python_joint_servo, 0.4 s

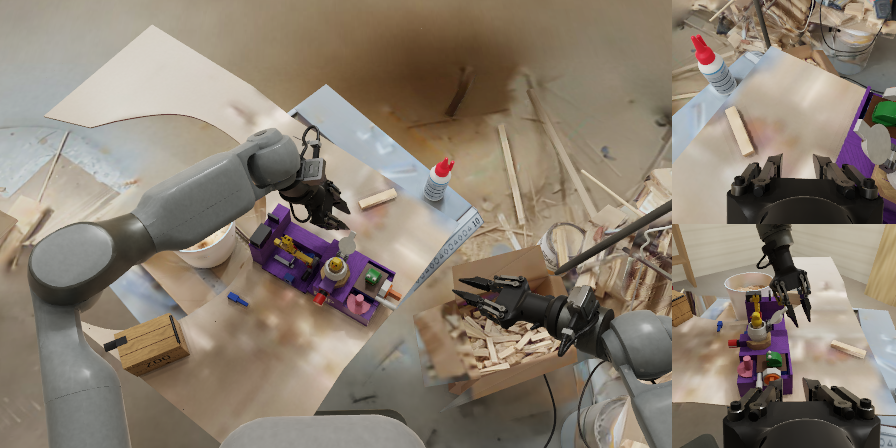R joints 25 -20 -64 116 64 -16 -49, 393 -288 185, 48 69 -54, 82 -58 0, 25. L joints 144 75 -99 -65 -53 24 50, 580 -88 92, 4 -50 -86, -99 10 -10, 36. Camera 70 -43 1113, 44 -2 -90, -3 -100 1
right.servo_j([0.440, -0.355, -1.121, 2.033, 1.111, -0.272, -0.851])
right.gripper.move(0.025)
left.servo_j([2.510, 1.305, -1.723, -1.138, -0.918, 0.413, 0.871])
left.gripper.move(0.036)

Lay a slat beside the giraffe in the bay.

left.servo_j([2.728, 1.334, -1.877, -0.990, -1.119, 0.544, 0.524])
left.gripper.move(0.037)
